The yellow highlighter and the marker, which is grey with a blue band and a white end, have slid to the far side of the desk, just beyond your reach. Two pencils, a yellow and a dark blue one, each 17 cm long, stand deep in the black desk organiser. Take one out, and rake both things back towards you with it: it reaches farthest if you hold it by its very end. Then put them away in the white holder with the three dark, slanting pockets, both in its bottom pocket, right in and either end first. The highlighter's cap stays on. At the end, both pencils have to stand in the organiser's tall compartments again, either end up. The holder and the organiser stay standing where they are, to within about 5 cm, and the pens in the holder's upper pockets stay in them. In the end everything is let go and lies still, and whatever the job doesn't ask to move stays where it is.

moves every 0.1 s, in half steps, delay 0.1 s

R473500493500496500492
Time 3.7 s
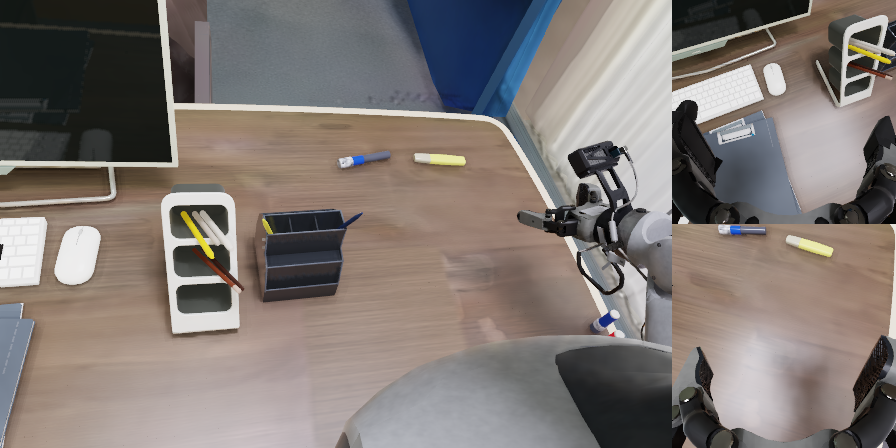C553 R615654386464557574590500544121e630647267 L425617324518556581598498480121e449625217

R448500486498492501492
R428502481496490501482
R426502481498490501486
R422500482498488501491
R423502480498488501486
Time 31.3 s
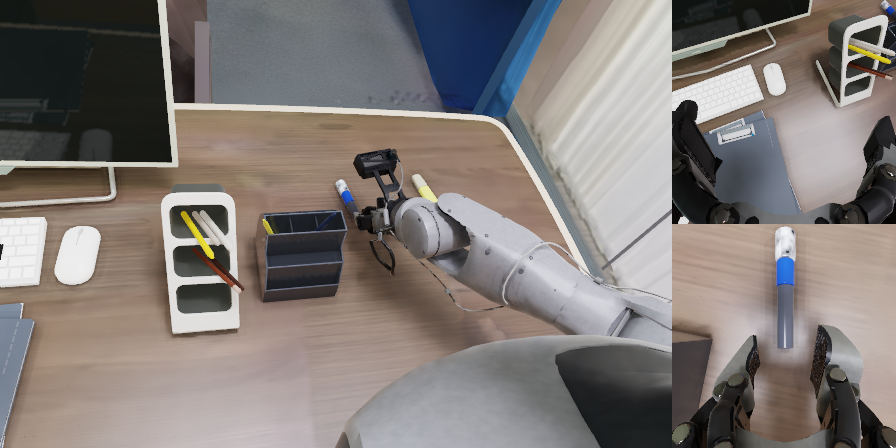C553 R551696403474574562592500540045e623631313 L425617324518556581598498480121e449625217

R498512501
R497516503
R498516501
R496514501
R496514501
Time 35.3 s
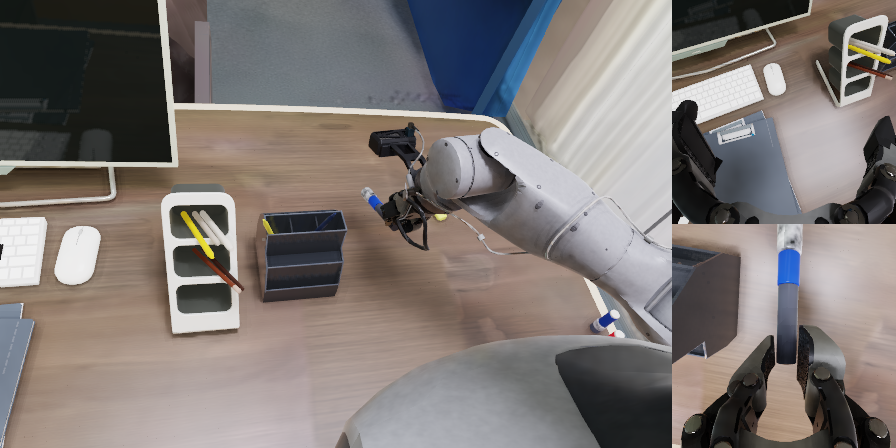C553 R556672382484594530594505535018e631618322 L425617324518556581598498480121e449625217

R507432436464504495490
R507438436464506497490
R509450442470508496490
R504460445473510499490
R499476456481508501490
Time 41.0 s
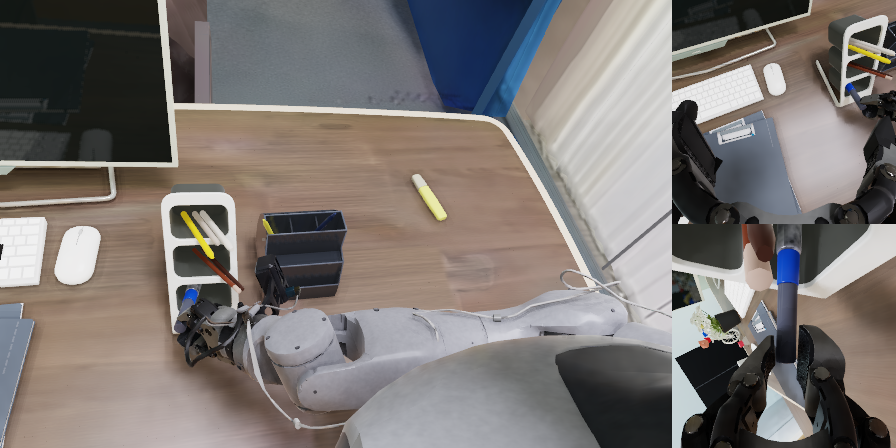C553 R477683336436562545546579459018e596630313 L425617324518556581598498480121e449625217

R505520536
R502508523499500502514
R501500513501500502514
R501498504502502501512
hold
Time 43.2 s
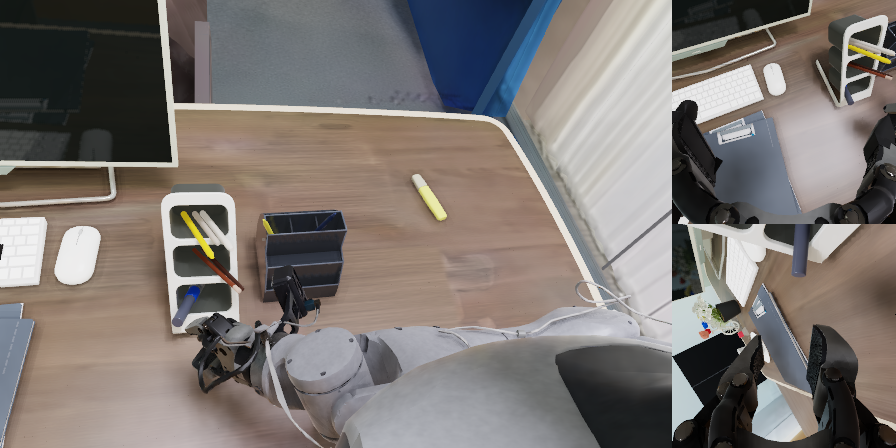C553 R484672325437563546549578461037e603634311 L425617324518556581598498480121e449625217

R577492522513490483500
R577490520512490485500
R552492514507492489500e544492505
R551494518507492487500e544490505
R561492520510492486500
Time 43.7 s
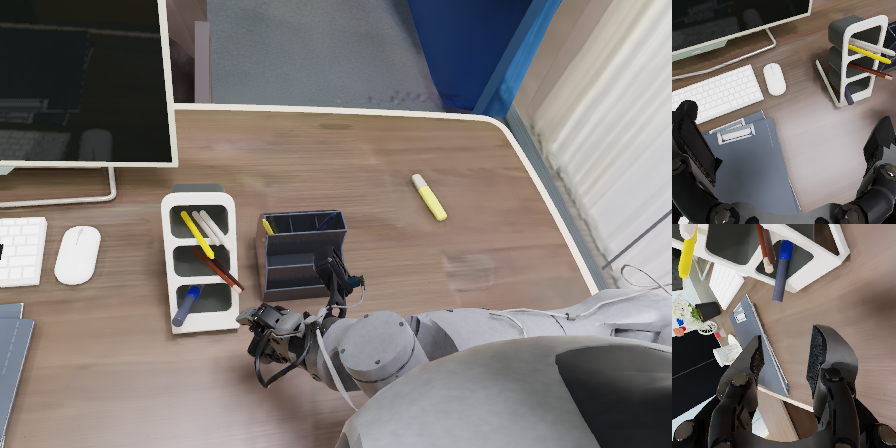C553 R500670329441566546561574472037e616630316 L425617324518556581598498480121e449625217

R574492526512492485500
R552496516509494490500
R550500521509492490500
R558502530510490486500e547452525
R572502542513492483500e553442528
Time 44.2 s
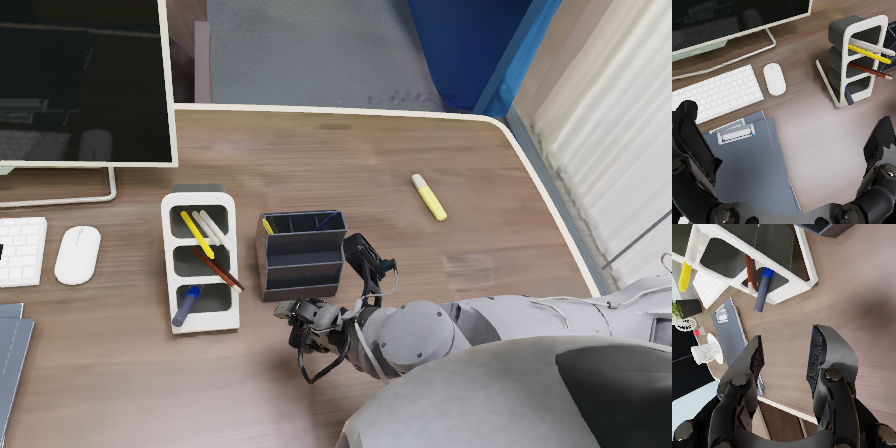C553 R514669334444569547571569483037e627624318 L425617324518556581598498480121e449625217

R548498529509494488500
R547502533509494490500
R554506539509492488500
R568510549513492483500
R545506534509494488500e527452515
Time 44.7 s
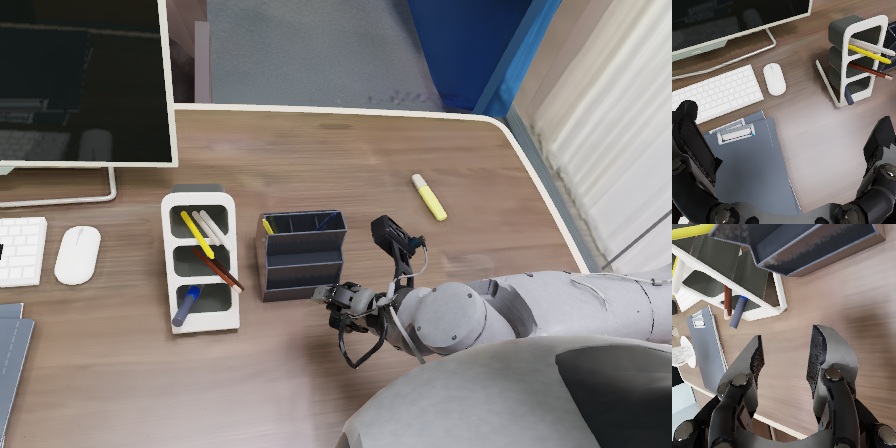C553 R527670342449571549579561494037e637614322 L425617324518556581598498480121e449625217

R542508536507494489500e523450514
R550510544509492488500
R563512560512494485500
R543508540507496489500
R541510542506496491505
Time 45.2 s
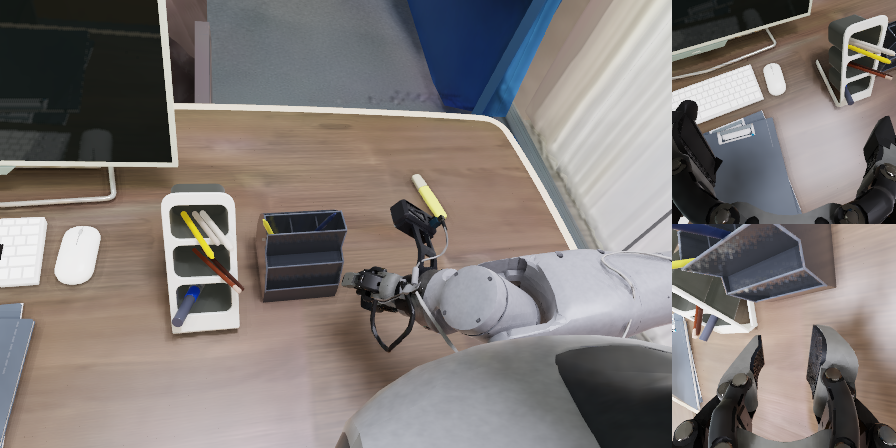C553 R539672352453572551585553504037e644603324 L425617324518556581598498480121e449625217

R546514547509494490505
R558518561510494486500e520458503
R541510542507496489500e509466504
R540510546509496490500
R543514550509494490500
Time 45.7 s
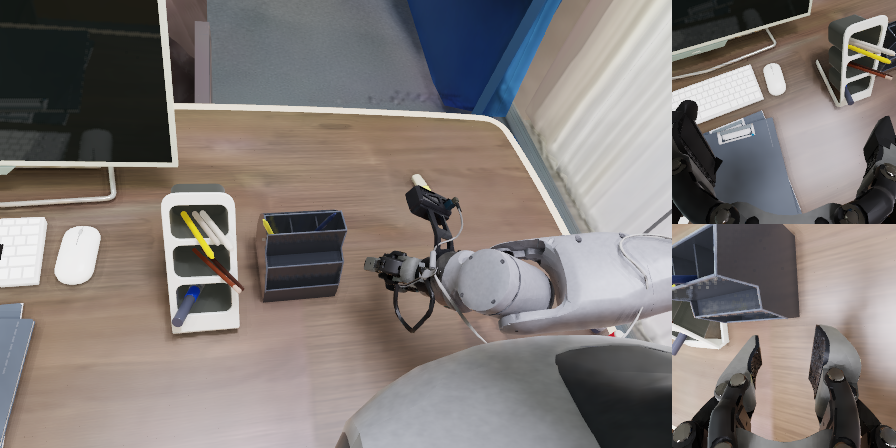C553 R548675362456573553588545512041e648596324 L425617324518556581598498480121e449625217

R554520562510496486500
R538512543506498491500
R537512541506496491500
R543516549507494489500
R554520562510494486500
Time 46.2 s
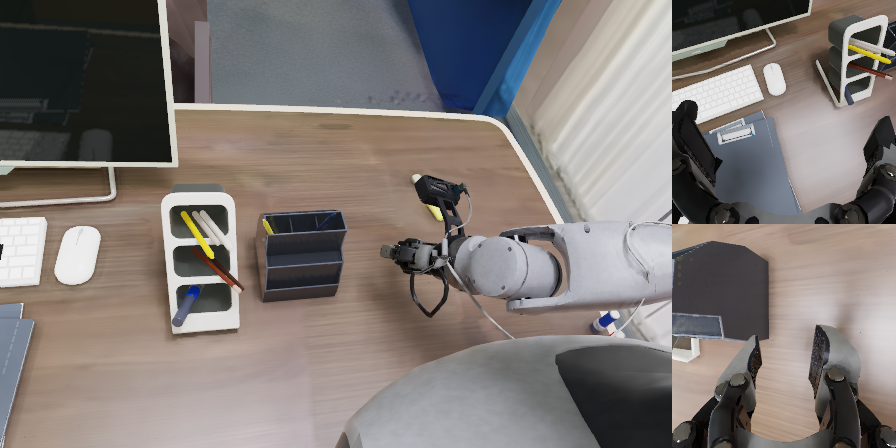C553 R557679373459573555591537519041e650592324 L425617324518556581598498480121e449625217

R536512543506496491500
R537512541506496491505
R541514550507494489505
R552520561510494486500
R534512542506496491500e502504499
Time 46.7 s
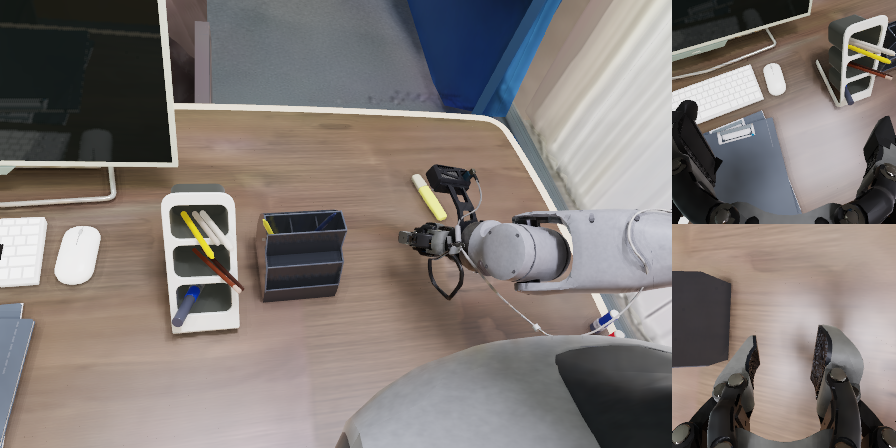C553 R568683385462573557593527526045e650590325 L425617324518556581598498480121e449625217

R534514538506496491500e503508497
R541516548506494491500
R553520557507494487500
R537514539506496491500
R531512539506496491500
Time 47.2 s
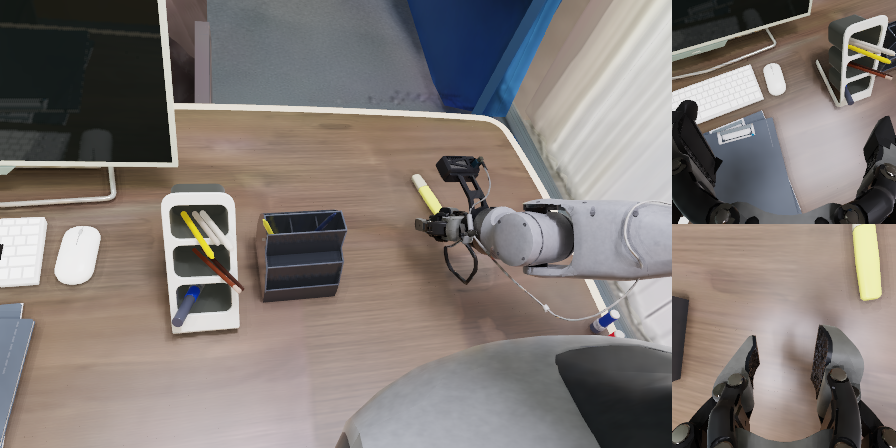C553 R577687396465572560593518533046e649590325 L425617324518556581598498480121e449625217

R537516547507494489500
R548520554507494487500
R535514538506496491500
R529514530504496491505
R524514527504494493505
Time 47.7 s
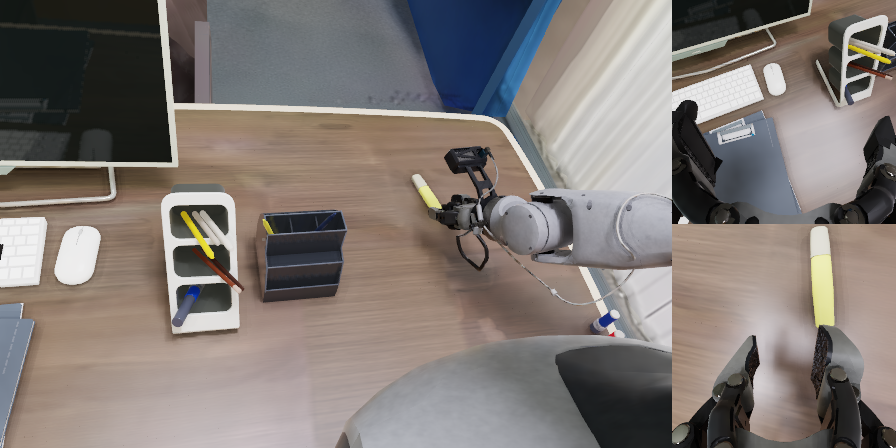C553 R586690406468571563592508538046e647591326 L425617324518556581598498480121e449625217

R524512527504496493500e496514499
R521510522503498495500e497514497
R514508518503498497500
R514506516
R510506511
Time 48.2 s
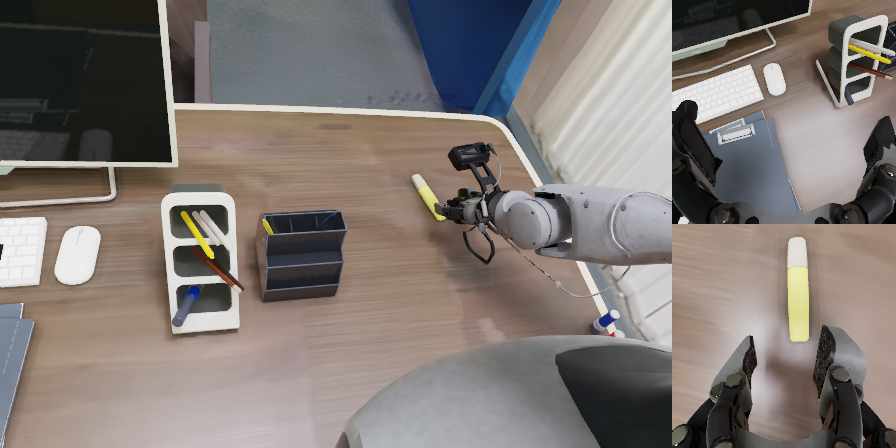C553 R591692412469571564591503541050e645593327 L425617324518556581598498480121e449625217

R510506509501498496500
R510506509
R508506508501498496500
R509506506
R504504501
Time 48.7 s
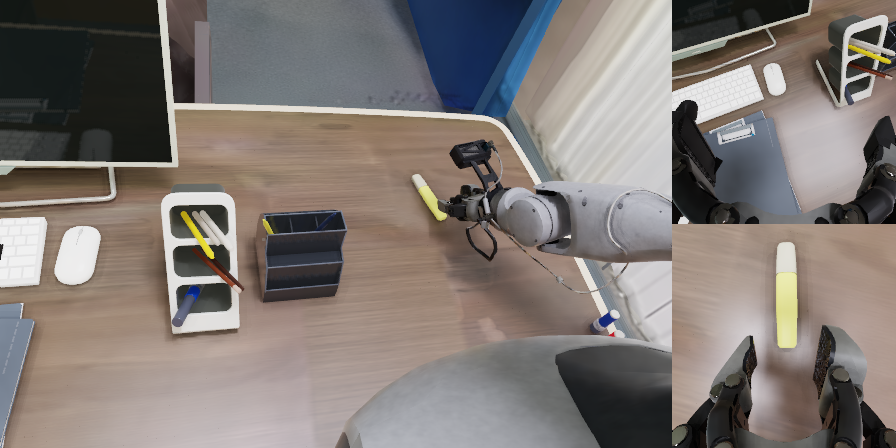C553 R593693415470571564591500542050e644594327 L425617324518556581598498480121e449625217

hold
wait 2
R499516504
R496530507
R494542509
R489546510502500501500
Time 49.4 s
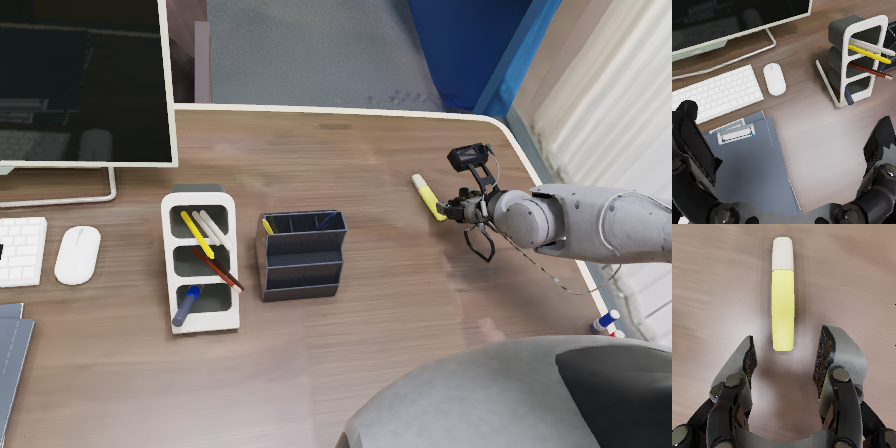C553 R593697416470571564591500542050e642596328 L425617324518556581598498480121e449625217

R491538510
R493532504
R495514505499500502460
R496504501499500502460
R498502499500500500461
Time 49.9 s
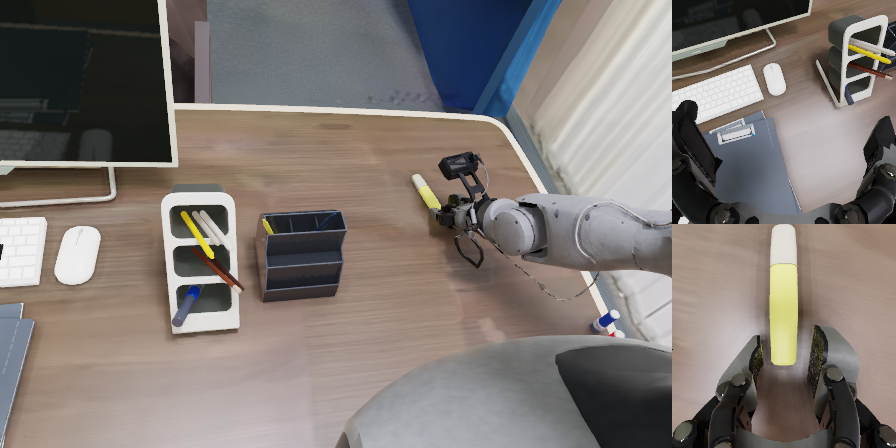C553 R592704418470570565591500542032e636602329 L425617324518556581598498480121e449625217

R498502499500500500477
R498502499500500500477
R499502498500500500477
R502478492
R506454485
R512420485
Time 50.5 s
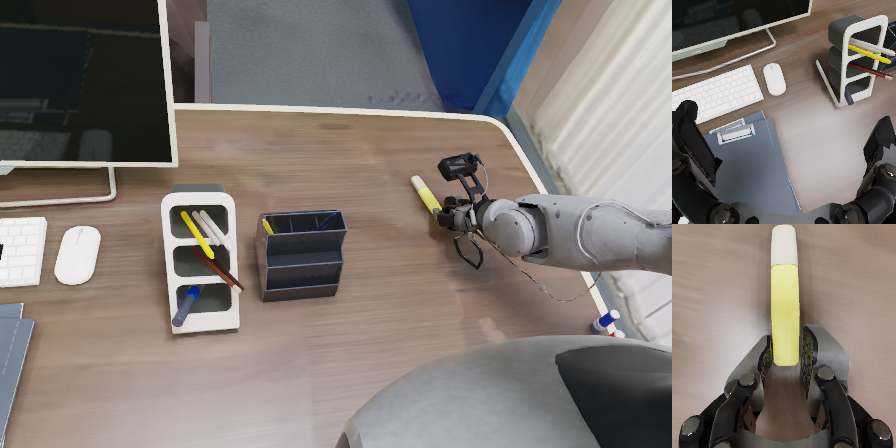C553 R591702416470571564590500543024e638600328 L425617324518556581598498480121e449625217

R517402484e575444476
R510432492e551468478
R505468503
R503492503
R501494504
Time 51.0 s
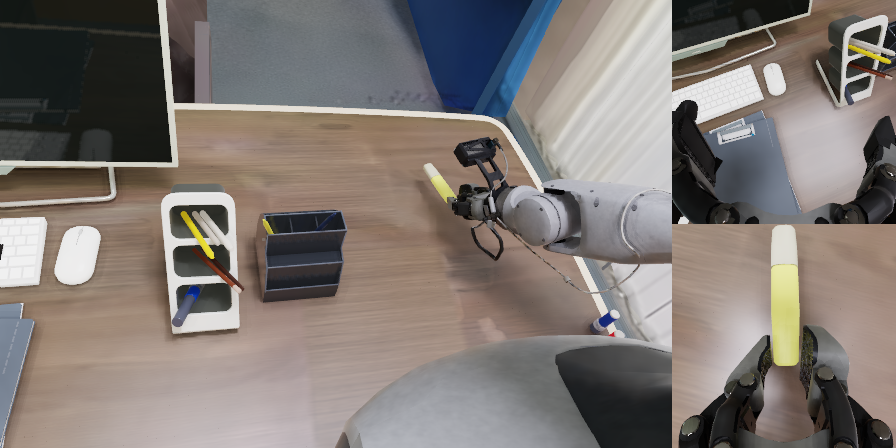C553 R593689413470570564590500543024e648592325 L425617324518556581598498480121e449625217

R503494505
R501496504
R501498502
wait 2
R490494475494506507490
R478490449490510514490
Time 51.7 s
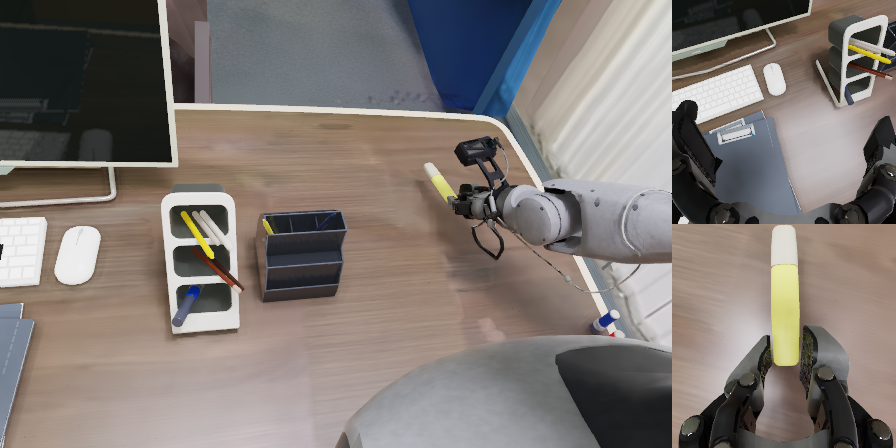C553 R593689413470570564591500542024e649592325 L425617324518556581598498480121e449625217

R468488432487512517490
R471488430487512517490
R469486428487512517490
R480492451491508512490
R478494449491506512490e523512477
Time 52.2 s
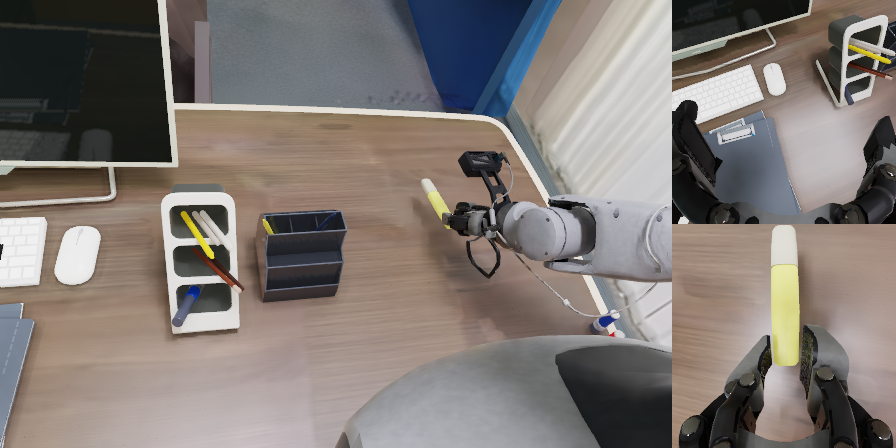C553 R587686398467572561594516531024e656591320 L425617324518556581598498480121e449625217

R477492438488510515490e526514472
R470494424485512519490
R481496447491508512490
R478494449491508510490
R477492438488512513490
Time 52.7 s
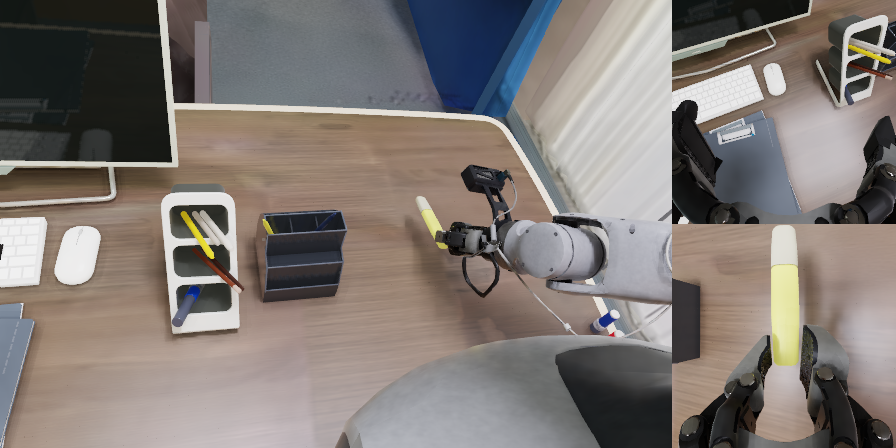C553 R582683385464573558593529521024e661593315 L425617324518556581598498480121e449625217

R468492423485512517490
R481496447489508512490
R478494449491506512490
R475492440488510515490
R468492423485512517490
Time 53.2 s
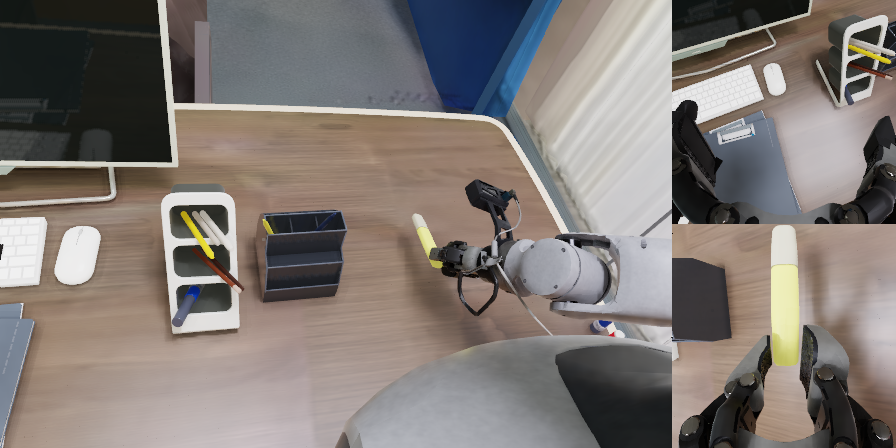C553 R576681371460574555590542510024e664594311 L425617324518556581598498480121e449625217

R479496447491508510490e509518480
R474496448491506512490e507520483
R468494442488510515490
R459492429485510517490
R470496449489506510490
